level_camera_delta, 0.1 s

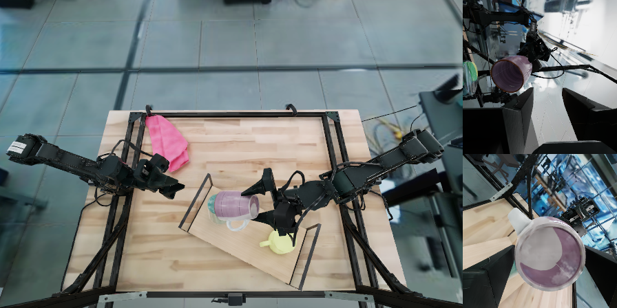R 46 631 134, -94 34 -6, -29 -69 67, 75. L -156 626 193, 93 -29 -21, -28 -96 9, 34. Camera 937, -1 91 42, 100 1 0

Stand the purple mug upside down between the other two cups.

R537527490482511467459 L500500500500500500501
